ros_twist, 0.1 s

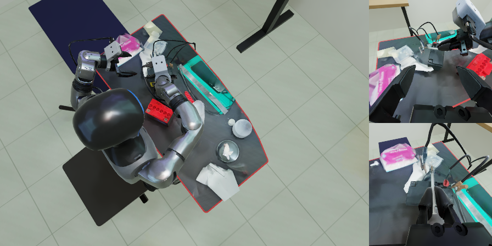R 255 221 111, 34 74 -58, 91 -42 0, 6. L 164 279 173, 76 -31 -57, -34 -94 5, 82. Camera 70 -182 905, 15 19 -97, 78 -62 0

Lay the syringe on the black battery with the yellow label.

right_twist: {linear: {x: 0.001, y: 0.001, z: -0.015}, angular: {x: 0.00, y: 0.00, z: 0.00}}
right_gripper: {position: 0.000}
left_twist: {linear: {x: 0.000, y: 0.000, z: 0.000}, angular: {x: 0.00, y: 0.00, z: 0.00}}
left_gripper: {position: 0.082}
